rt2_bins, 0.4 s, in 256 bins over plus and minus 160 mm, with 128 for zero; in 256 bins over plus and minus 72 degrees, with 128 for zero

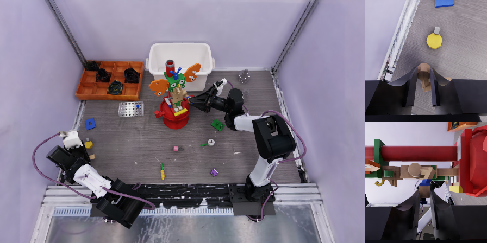R 366 -42 213, 42 91 1, 1 1 -100, 18. L 170 465 71, 72 34 -61, 35 -93 -10, 23. Camera -171 7 968, 49 -1 -87, -1 -100 0

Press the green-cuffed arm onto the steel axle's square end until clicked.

0 128 128 128 128 128 128 255 128 127 127 128 128 128 231
